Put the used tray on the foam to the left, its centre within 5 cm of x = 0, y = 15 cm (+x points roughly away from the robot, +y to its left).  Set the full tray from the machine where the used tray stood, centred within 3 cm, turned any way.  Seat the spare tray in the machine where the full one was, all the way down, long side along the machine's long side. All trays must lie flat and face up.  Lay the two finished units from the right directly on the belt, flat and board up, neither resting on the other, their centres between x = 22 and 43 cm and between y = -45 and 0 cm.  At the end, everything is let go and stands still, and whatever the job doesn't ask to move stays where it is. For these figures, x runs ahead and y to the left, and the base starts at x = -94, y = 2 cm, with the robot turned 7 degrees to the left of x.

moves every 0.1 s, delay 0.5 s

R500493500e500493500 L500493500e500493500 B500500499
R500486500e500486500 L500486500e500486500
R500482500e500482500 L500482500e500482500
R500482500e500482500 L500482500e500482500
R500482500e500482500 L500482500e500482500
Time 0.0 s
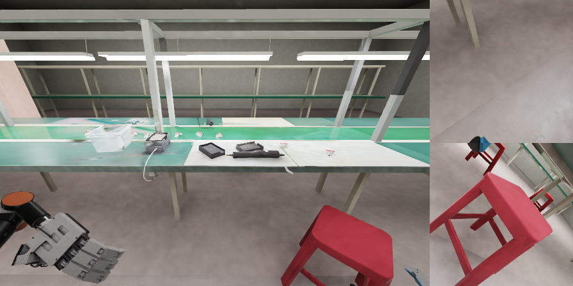C524 R623649305503563577400501503142e625641220 L378650333495583556600505502144e342607284 E500523

R500482500e500483500 L500482500e500483500
R500482500e500483500 L500482500e500483500
R500483500e500482500 L500483500e500482500
R500483500e500482500 L500483500e500482500
R500482500e500483500 L500482500e500482500
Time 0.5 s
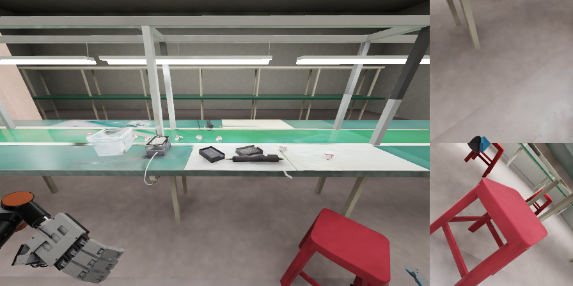C524 R623649305503563577400501502142e625641220 L378650333495583556600505502144e342608284 E500523

R500482500e500483500 L500482500e500482500
R500482500e500482500 L500482500e500482500
R500482500e500482500 L500482500e500482500
R500482500e500483500 L500483500e500482500
R500483500e500483500 L500483500e500483500
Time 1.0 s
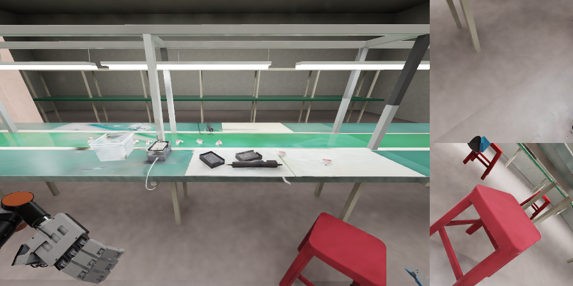C524 R623649305503563577400501503142e625641220 L378650333495583556600504502144e342608284 E500523

R500483500e500483500 L500482500e501483501
R500482500e500482500 L500482501e500482500
R500482500e500482500 L501483501e500482500
R500482500e500482501 L500482500e500482500
R500482500e500482501 L500482500e500483500
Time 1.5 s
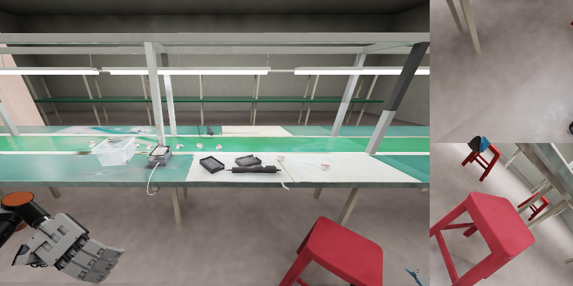C524 R623649305503563577400501503142e625641220 L378650333495583556600505502144e342608284 E500523

R499482501e499483500 L500482500e500483500
R499483501e499483500 L500482500e500483500
R500483500e500482500 L500483500e500482500
R500482500e500482500 L500483500e500482500
R500482500e500482500 L500482500e500482500
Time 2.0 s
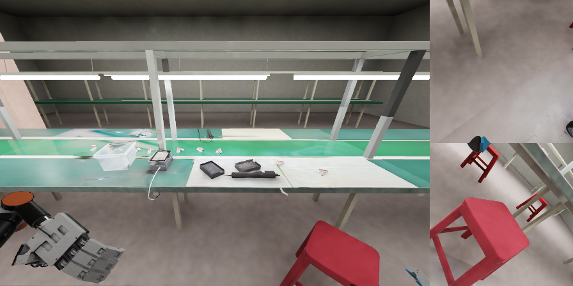C524 R623649305503563577400501503142e625641220 L378650333495583556600505502144e342608284 E500523

R500482500e500482500 L500482500e500482500
R500482500e500483500 L500482500e500483500
R500482500e500483500 L500482500e500483500
R500482500e500482500 L500483500e500482500
R500482500e500482500 L500483500e500482500
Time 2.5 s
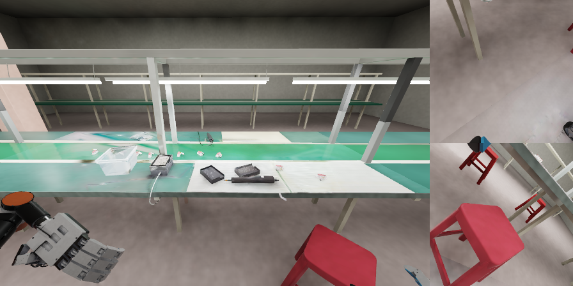C524 R623649305503563577400501503142e625641220 L378650333495583556600505502144e342608284 E500523

R500483500e500482500 L500482500e500482500
R500483500e500483500 L500482500e500482500
R500482500e500483500 L500482500e500483500
R500482500e500483500 L500483500e500483500
R500482500e500482501 L500483500e500482500
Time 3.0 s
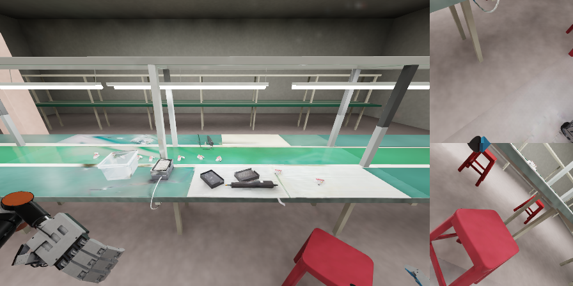C524 R623649305503563577400501503142e625641220 L378650333495583556600505502144e342608284 E500523

R500482500e500482501 L500482500e500482500
R500482500e500482500 L500482500e500482500
R500483500e499483500 L500482500e500483500
R500482500e500483500 L500482500e500483500
R499482500e500482500 L500483500e500482500
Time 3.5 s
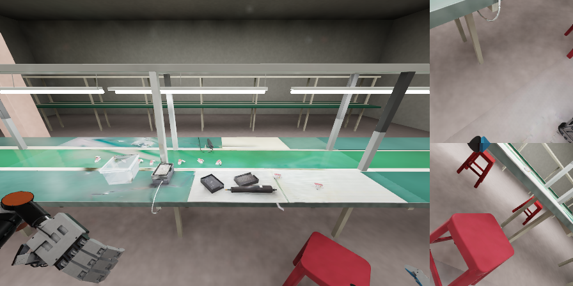C524 R623649305503563577400501503142e625641220 L378649333495583556600505502144e342608284 E500523

R499482500e499482500 L500483500e500482500
R500482500e500482500 L501482500e500482500
R500483500e500483500 L501482500e500482500
R500483500e500483500 L500482500e500482500
R500482500e500483500 L499483500e500482500
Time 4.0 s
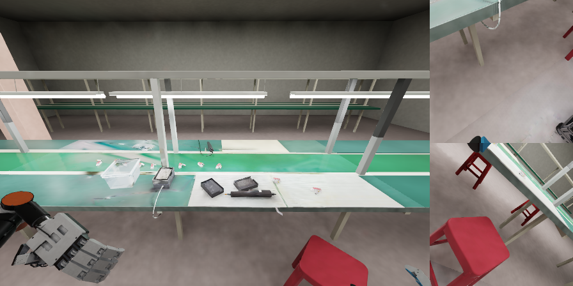C524 R623649305503563577400501503142e625641220 L378649333495583556600505502144e342608284 E500523

R500482500e500482500 L500483500e500482500
R500482500e500482501 L500482500e500482500
R500482501e500483501 L500482500e500482500
R500485501e500486500 L500485500e500486500
R500492500e500493500 L500492500e500493500
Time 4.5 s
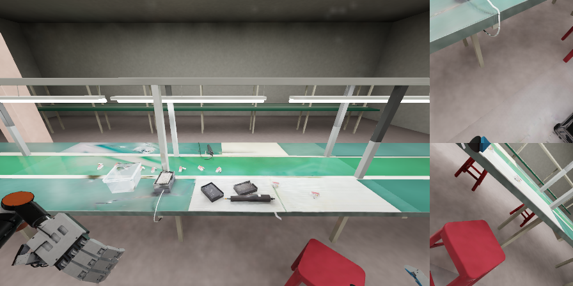C524 R623649305503563577400501503142e625641220 L378650333495583556600504502144e342608284 E500523

Re499496501 Le501497500
Re499496501 Le502498500
Re499496501 Le502498500
Re499496501 Le502498500
hold
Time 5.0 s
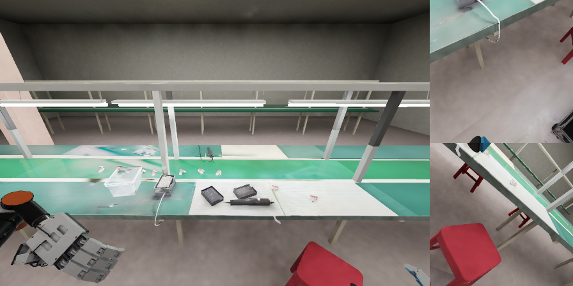C524 R623648305503563577400501503142e625641220 L378649333495583556600504502144e342607284 E500523

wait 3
E414630
E414630
E458586
E493524
hold
hold
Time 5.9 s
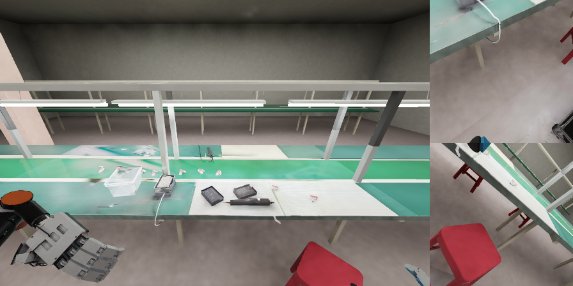C528 R618647313497563577400501495142e626640229 L371647322491583555599505510144e339606271 E498525

R502501500e501499500
R507502500500500498500e506498499
R514503501499500495500e512496497
R522504502499499494500e519494496
R529504502499499492500e526491495
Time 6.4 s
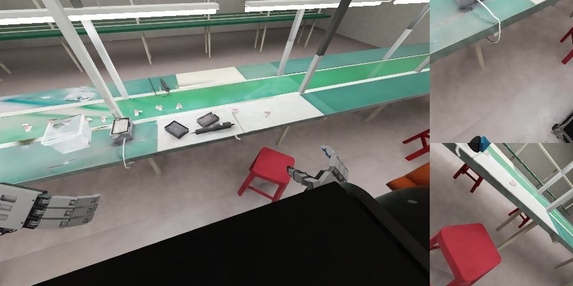C550 R598641334480563575404501473142e625634253 L355641289479583552595505531144e335600233 E483549

R536504502499499489500e531488494
R541502502499498488500e535484493
R547500503498497486500e540479493
R551497505498496485500e543473495
R553492506498495484500e544468497
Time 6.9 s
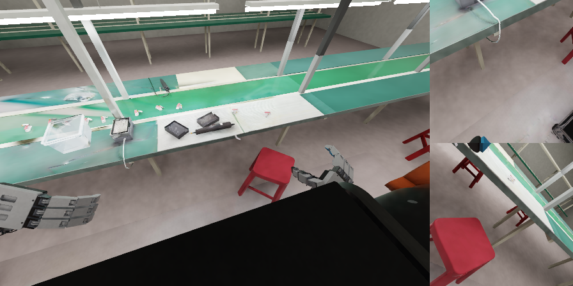C550 R606642334484565574404508473142e632631252 L355641289479583552595505531144e335600233 E483549

R553487508498494482500e544463498
R553482511497493481500e544457501
R550477513496492481500e542451505
R546470517496490480500e541445510
R539466522496489480500e536441515
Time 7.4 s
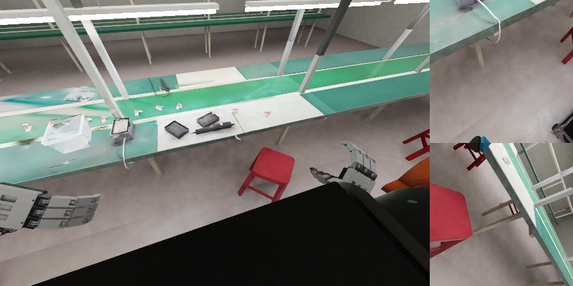C550 R630642336497570572411531466142e652620249 L355641289479583552595505531144e335600233 E483549

R531463527495487480500e530437521
R521460532495485480500e524434527
R509460535494485481500e517435533
R496462540493483481500e509435540
R482466542493481482500e500438546
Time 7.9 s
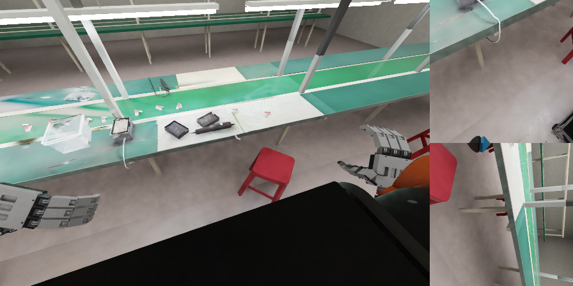C550 R656630344511573568434556451141e675594252 L355641289479583552595505531144e335600233 E483549

R469470544492481483500e492441551
R456478542492481484500e483447553
R443486539491479485500e475454556
R432492535491479486500e468459558
R422505528489479488500e461469559
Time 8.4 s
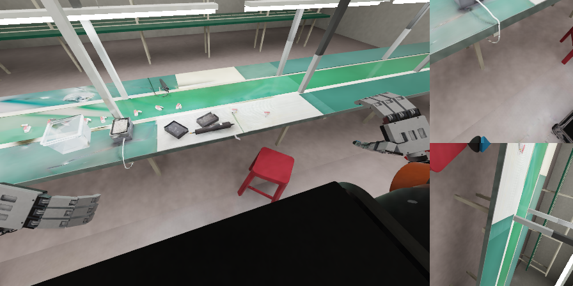C550 R661610363518575564474566429141e684560269 L355641289479583552595505531144e335600233 E483549

R414512520489478490500e456478556
R407519511489478491500e451485555
R402525500488479492500e447492551
R402530488488479493500e445499546
R403533477488479495500e444506541
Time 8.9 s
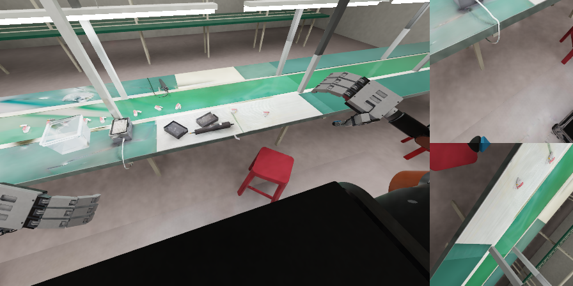C550 R632602384516581556522553418141e672534298 L355641289479583552595505531144e335600233 E483549

R407534468488481496500e444511535
R410533458488482496500e445514529
R417530451488483498500e448516523
R422527445488484499500e450519519
R430524442488485499500e453520514
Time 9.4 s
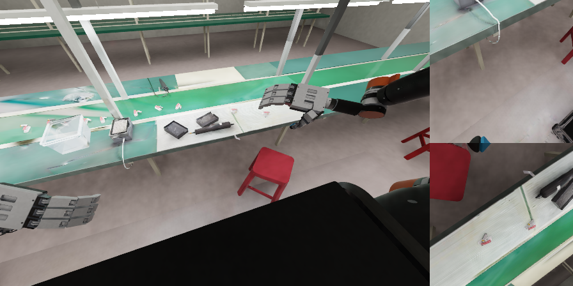C550 R581615385509590542560529425141e645529326 L355641289479583552595505531144e335600233 E483549

R437519441489486499500e457520510
R446515443490488500500e462519506
R454511446491490501500e466518503
R462508451492491500500e471515501
R470505458493492500500e476513500
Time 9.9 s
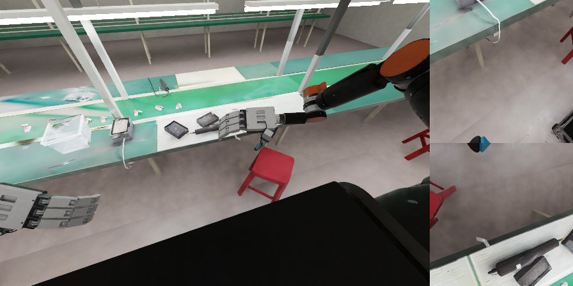C550 R535631359503598522583510444140e617537340 L355641289479583552595505531144e335600233 E483549

R477503467495494501500e482510499
R484502476496496501500e487508499
R491501487e493504499
R497500496e498500500
hold
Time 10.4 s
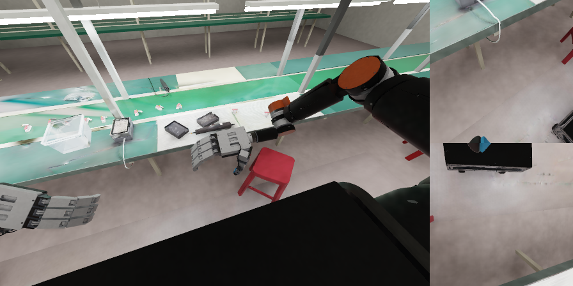C550 R510638331501600505592501461140e598546342 L355641289479583552595505531144e335600233 E483549

hold
hold
hold
R500500500 L507498502499499501500
L514496503497497501500
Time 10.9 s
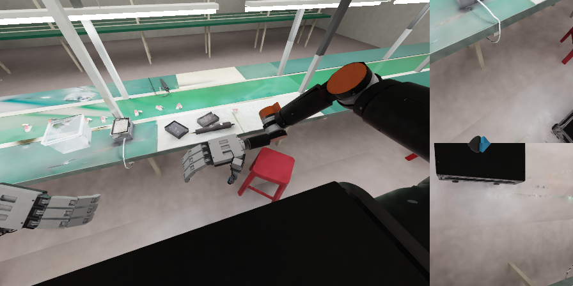C550 R504639322500600500594500466140e593550342 L355641289479583552595505531144e335600233 E483549

L529492506495495502500
R500500499 L542489508493492503500e507507502
R499500499500500499492 L550487510493491503500e509506506
R499500500500500499492 L554486510492491504500
R500499500500500500495 L556484512492491504500
L555484512492491503500
R500500499500500500494 L556484512492491503500
L556484512491490504500
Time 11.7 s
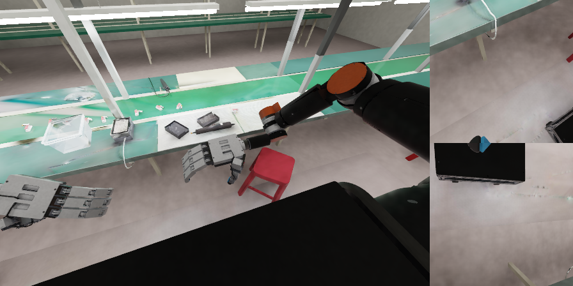C550 R504639322500600500594500466138e593549342 L370637292470587540590512541144e338603234 E483549

L557484513491490504500
L556484512492491504500
R500500499500500500493 L550485510493492503500
R500500499500500500493 L547486510493492503500
L533490507495495502500
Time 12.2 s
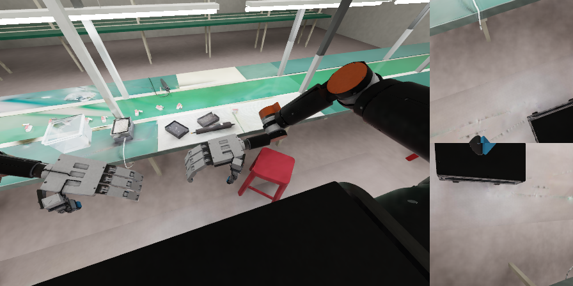C550 R504639322500600500594500466124e593549342 L400629298458589516579528554143e350604246 E483549

L520493504498498501500
L510497502
L502499500
hold
hold
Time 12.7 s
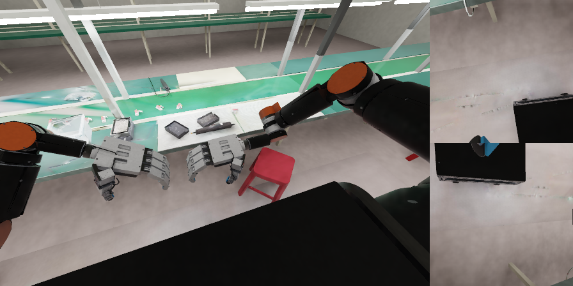C550 R504639322500600500594500466115e593549342 L427622303451587494567542562143e366599261 E483549

B504502501
B509504501
B513506502
B517508502
B519509502
B519510502
B519510503
B519510503
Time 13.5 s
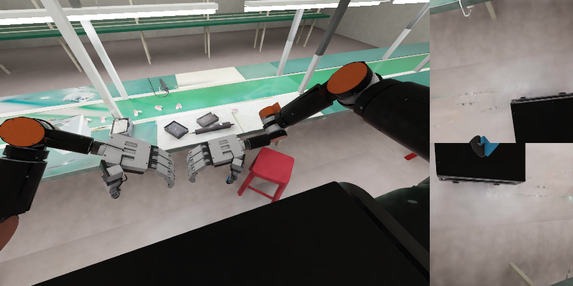C550 R504639322500600500594500466115e593549342 L431621304451587492566543562143e370597263 E483549

B519510503
B520510503
B520510503
B520510503
B519510503
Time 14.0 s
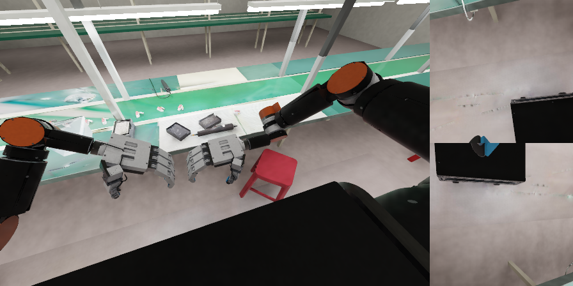C550 R504639322500600500594500466115e593549342 L431621304451587492566543562143e370597263 E483549

B519510503
B519509503
B519509503
B519509503
B519510503
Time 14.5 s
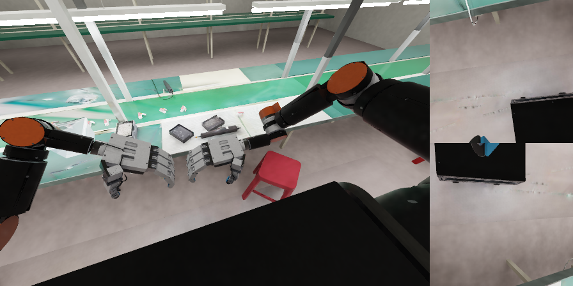C550 R504639322500600500594500466115e593549342 L431621304451587492566543562143e370597263 E483549

B519510503
B519510503
B520510503
B520510503
B520510503
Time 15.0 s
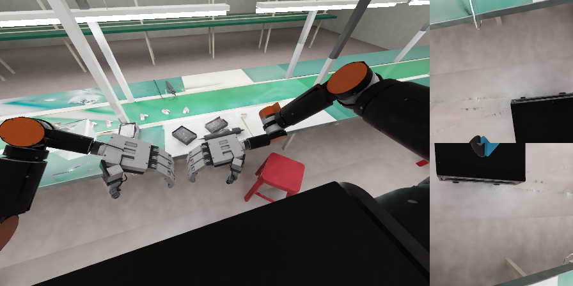C550 R504639322500600500594500466115e593549342 L431621304451587492566543562143e370597263 E483549

B520509504
B519509503
B519509503
B519510503
B519510503
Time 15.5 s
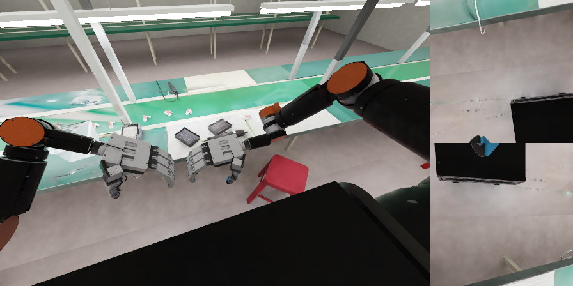C550 R504639322500600500594500466115e593549342 L431621304451587492566543562143e370597263 E483549

B519510503
B519510503
B519510503
B520510503
B520509503
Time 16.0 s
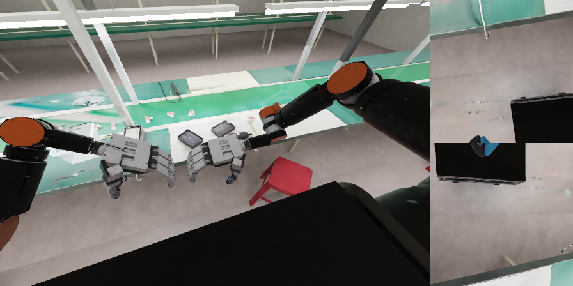C550 R504639322500600500594500466115e593549342 L431621304451587492566543562143e370597263 E483549

B520509504
B519509503
B519510503
B519510503
B519510503
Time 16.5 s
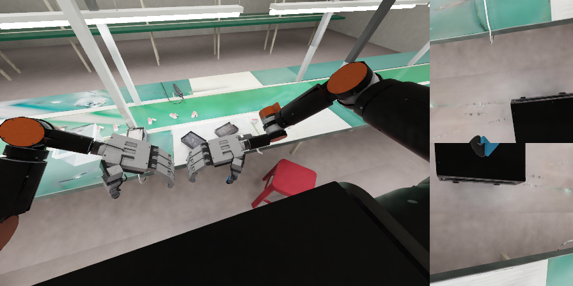C550 R504639322500600500594500466115e593549342 L431621304451587492566543562143e370597263 E483549

B519510503
B519510503
B520510503
B520509504
B520509503
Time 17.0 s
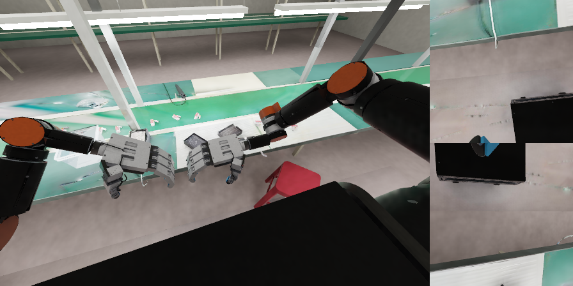C550 R504639322500600500594500466115e593549342 L431621304451587492566543562143e370597263 E483549

B520509503
B519510503
B519510503
B519510503
B519510503
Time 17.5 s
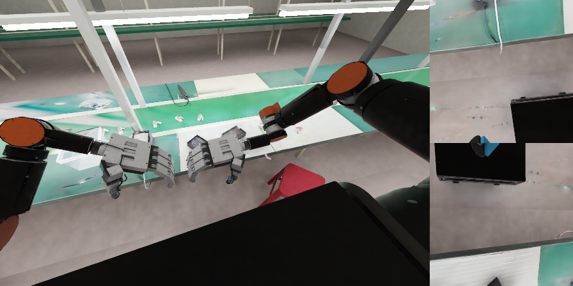C550 R504639322500600500594500466115e593549342 L431621304451587492566543562143e370597263 E483549

B519510503
B519510503
B519509503
B520509503
B520509503
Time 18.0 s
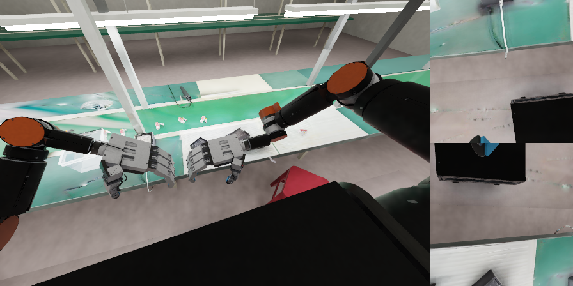C550 R504639322500600500594500466115e593549342 L431621304451587492566543562143e370597263 E483549

B520510503
B520510503
B519510503
B519510503
B519510504
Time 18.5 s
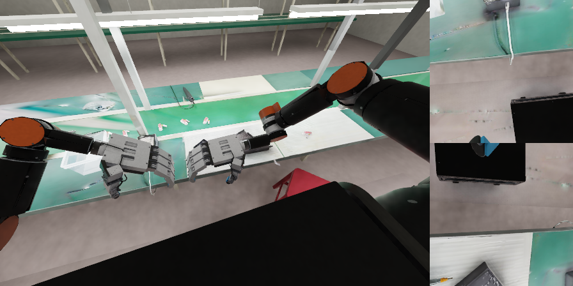C550 R504639322500600500594500466115e593549342 L431621304451587492566543562143e370597263 E483549

B519509504
B519509503
B519509503
B519509503
B520510503
